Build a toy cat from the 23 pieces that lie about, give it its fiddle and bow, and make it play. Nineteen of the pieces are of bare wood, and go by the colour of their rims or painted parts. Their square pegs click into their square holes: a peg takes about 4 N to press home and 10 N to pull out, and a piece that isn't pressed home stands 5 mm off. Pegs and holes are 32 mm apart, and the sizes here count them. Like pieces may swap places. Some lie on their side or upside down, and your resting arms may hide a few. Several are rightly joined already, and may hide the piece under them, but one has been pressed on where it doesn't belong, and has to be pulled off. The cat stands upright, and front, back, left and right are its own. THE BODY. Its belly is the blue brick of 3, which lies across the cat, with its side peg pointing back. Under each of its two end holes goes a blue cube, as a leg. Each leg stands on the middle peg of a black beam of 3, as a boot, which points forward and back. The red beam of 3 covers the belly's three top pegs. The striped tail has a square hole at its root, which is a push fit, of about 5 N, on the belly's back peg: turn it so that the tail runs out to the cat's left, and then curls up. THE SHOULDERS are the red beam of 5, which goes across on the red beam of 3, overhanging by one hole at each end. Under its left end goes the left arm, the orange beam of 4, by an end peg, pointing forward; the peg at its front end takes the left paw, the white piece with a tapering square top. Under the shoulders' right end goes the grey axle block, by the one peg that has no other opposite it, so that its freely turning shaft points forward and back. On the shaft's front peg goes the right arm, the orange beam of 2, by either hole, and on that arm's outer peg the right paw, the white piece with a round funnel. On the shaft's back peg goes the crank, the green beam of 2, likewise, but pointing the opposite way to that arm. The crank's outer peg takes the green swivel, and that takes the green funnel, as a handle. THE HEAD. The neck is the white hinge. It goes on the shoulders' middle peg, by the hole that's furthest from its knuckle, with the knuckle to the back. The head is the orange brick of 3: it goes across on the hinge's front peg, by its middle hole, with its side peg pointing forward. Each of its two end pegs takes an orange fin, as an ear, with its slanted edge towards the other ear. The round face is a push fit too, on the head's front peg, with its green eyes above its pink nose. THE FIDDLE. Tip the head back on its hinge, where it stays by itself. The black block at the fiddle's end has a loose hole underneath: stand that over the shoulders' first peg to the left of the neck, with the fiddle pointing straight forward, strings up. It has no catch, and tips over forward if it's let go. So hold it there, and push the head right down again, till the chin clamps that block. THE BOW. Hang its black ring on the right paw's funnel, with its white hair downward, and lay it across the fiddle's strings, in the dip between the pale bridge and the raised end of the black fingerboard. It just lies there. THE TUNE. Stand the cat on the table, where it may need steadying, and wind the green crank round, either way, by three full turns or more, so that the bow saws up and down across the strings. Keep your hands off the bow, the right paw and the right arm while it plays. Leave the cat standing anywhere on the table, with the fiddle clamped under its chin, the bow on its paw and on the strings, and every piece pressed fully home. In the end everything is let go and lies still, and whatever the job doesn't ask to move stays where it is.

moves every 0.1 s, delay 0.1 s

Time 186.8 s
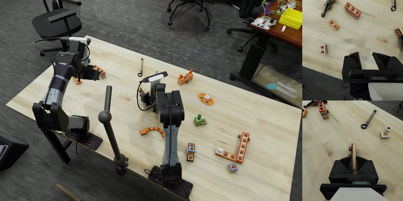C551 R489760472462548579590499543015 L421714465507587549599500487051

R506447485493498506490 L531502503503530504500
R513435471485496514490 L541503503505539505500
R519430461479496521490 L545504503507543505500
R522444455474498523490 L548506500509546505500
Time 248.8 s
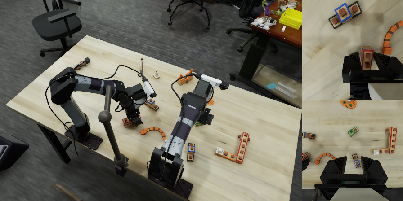C551 R549717400528589536588491454050 L483760429522597510541500409051

R493503506496490498500 L487449510504496500500
R486506512492480496500 L474441527507489499500
R480509517488472494500 L459445541508482501500
R475510521486464493500 L441454547508476503500
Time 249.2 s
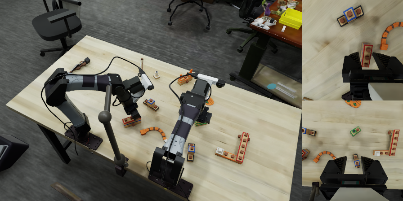C551 R546719402525590536593489464050 L480747433524596514546501411051

R473508522485460492500 L434459546508475504500
R470507520486457492500 L431459541508474502500
R468508518485455493500 L431457539509472500500
R466510514486454495500 L432457535509471498500
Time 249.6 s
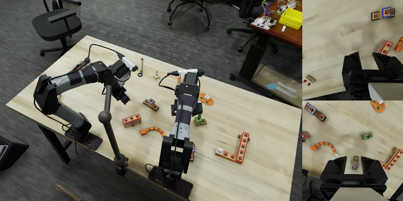C551 R536723410515594531597481511050 L458734452517595528574506433051

R464510512486453496500 L433458532509470496500
R461512509487452498505 L437460525509471495500
R457512508487451500505 L441463518508473494500
R454512506488450502506 L452466510508478493500
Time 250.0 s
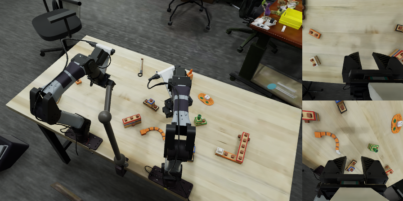C551 R528726414508597524584480551054 L438724462510591539592506461051

R453512504489450504500 L459469505507481493500
R451513502490450506500 L471474501506486493500
R450513502490450507500 L477477501505489494500
R447514502491449509505 L489483499504494496500
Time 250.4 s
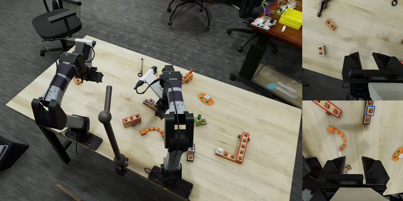C551 R516731418496599517551487585058 L423718466505589546599501486051

R445514503492449510505 L497486499504499498500
R443515504493451511505 L501488499504501499500
R441515505494452512500 L501488499504501499500
R442516506495457512500 L501488499504501499500
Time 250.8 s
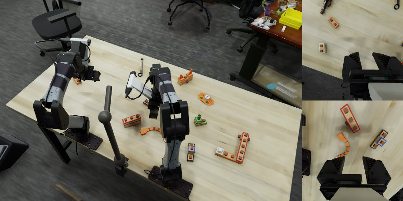C551 R499737424483598505500495600064 L421717466505589546600499490051

R444516507496462511500 L501488499504501499500
R455518504497471510500 L501488500504501499500
R465519502498479508500 L501489500504501500500
R478518497497487506500 L501489500504501500500
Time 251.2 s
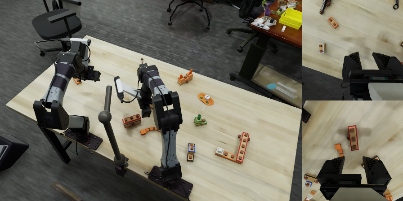C551 R487742429476597498471494595064 L421716466506589546599499490051

R485518495497492504500 L500489500504501500500
R489518491495495503500 L499489500504501500500
R492519489494496502500 L500489500504501500500
R493514489494497502500 L500489500504501500500
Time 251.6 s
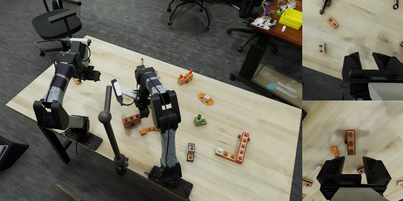C551 R484746430473596499464491593064 L421716465506589546599499490051

R494511489494498502500 L500489500504501500500
R494509488494498502500 L500489500504501500500
R494508488493498502500 L500489500504501500500
R494507487493498501500 L500489500504501500500
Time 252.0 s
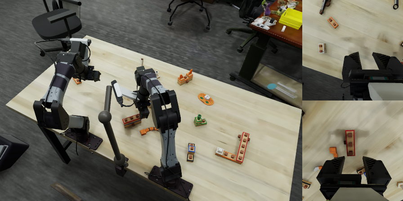C551 R484747431473596500464490593064 L421716465506589546599499490051

R495506487493498501500 L500489500504501500500
R495506487493498501500 L500489500504501500500
R495506488493498501500 L500492500
R495506488493498501500 L500497500
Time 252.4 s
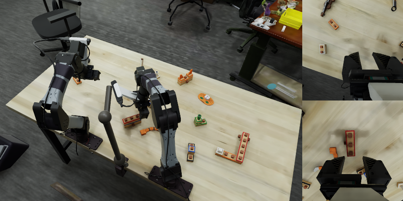C551 R483747431473596500464490593064 L421714465506587549599499489051

R495506488493498501500
R495506488493498501500
R495506488493498501500
R496505489494498501500
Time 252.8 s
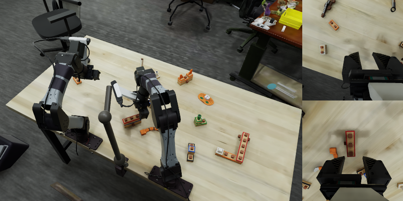C551 R483748430473596498463491593064 L421714465507587549599499489051

R498502491495499501500
R499499494
R500499496
R500499497
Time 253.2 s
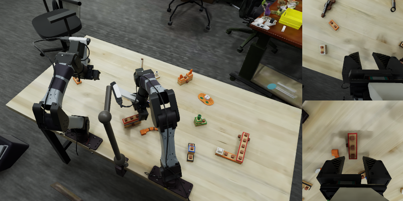C551 R482749428472596494463494593064 L421714465507587549599499488051

R501499497
R501499498
R501499498
R501499498
R501499498
R501499498
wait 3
R499506499
R498514498
R497520498
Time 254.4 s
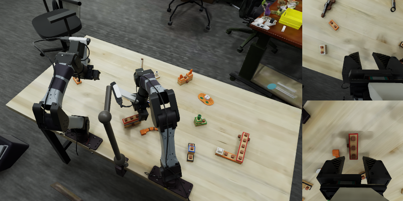C551 R482750428472596493462495592064 L421714465507587549599499488051

R496525498
R495524500
R494522502
R495519502
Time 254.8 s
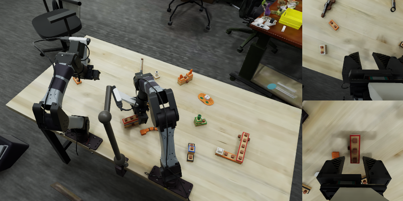C551 R482756426472596491461497592064 L421714465507587549599499488051

R495517502
R496515502
R496514502
R497510501
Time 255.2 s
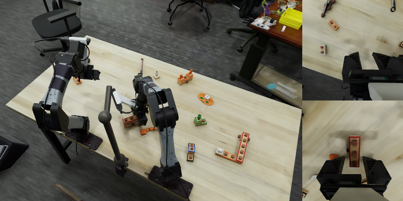C551 R481760427472596492461496592064 L421714465507587549599499488051

R498508500
R498505500
R499505500
R499505499
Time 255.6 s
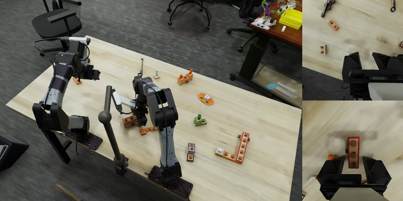C551 R480761427472596493461495592064 L421714465507587549599499488051

R499505499
R499505499
R499505498
R499505498
R499505498
R499504498
R499504498
R499505498
R499505498
R499504498
R499504498
R499504498
R499504498
R499504498
R499504499
R500502500
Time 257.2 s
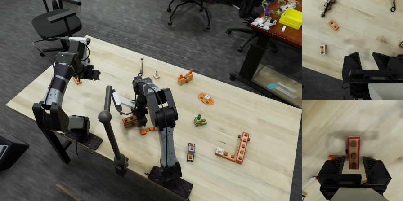C551 R480762427472596493462496592064 L421714465507587549599499488051

hold
hold
R500501500501500501460
R500501500501500501460
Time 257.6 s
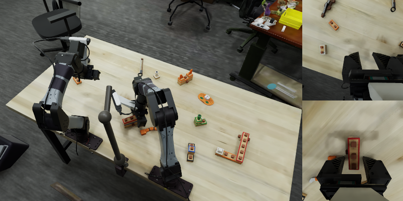C551 R480762427472596493462496592046 L421714465507587549599499488051

R500500501501500500460
R501498501501500500470
R501498501501500500470
R500498501501500500470
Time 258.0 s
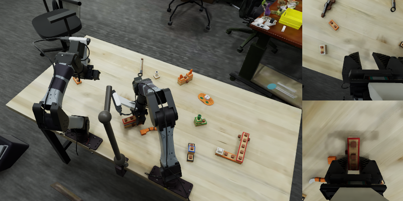C551 R480762427471596493462495592031 L421714465507587549599499488051

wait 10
R501488500
R501477500500501500490
R504467499498511497490
R506458498496522495490
R513462494494533492490
R520471488492541489490
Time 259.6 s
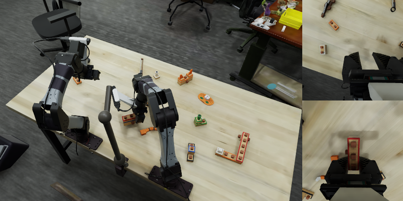C551 R480755426473596495477499597031 L421714465507587549599499488051

R526482483491545487490
R529489482491548487490
R532493481491550486490
R532494483492550487490
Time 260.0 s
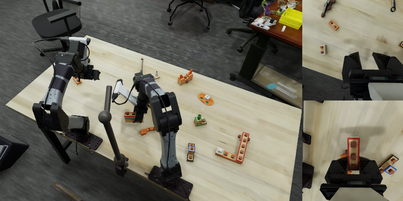C551 R484751421480598496514507599031 L421714465507587549599499488051

R532493486494551487490
R533493487495552487490
R533492488496552487490
R533492488497552487490
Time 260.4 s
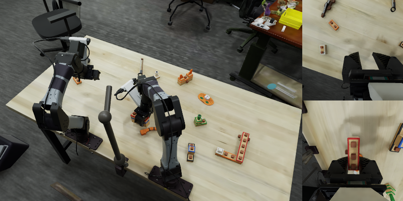C551 R490749415490599496559509580031 L421714465507587549599499488051

R533493488498551486490
R534493488499551486490
R534493488500551486490
R534493488501552486490
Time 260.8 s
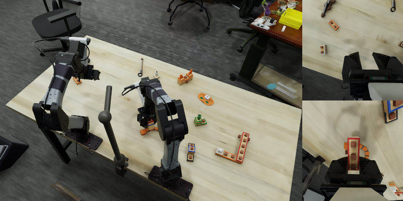C551 R497748410499600496592502538031 L421714465507587549599499488051

R534493488502552487490
R534493488503552487490
R535492488504552486490
R535492487505551486490
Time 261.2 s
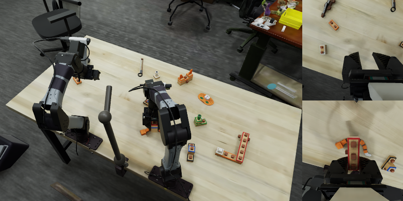C551 R503747407507600495599492489031 L421714465507587549599499488051

R535492486505551486490
R537492485506551486490
R538492484507551485490
R539492482507551485490
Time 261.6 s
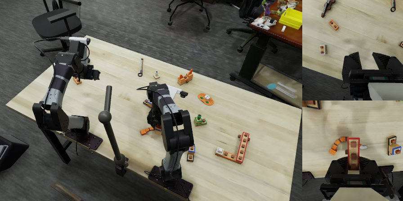C551 R508746403512599494585486449031 L421714465507587549599499488051

R539492480508551485490
R540491479508551485490
R542491475509549486490
R543490472509548486490
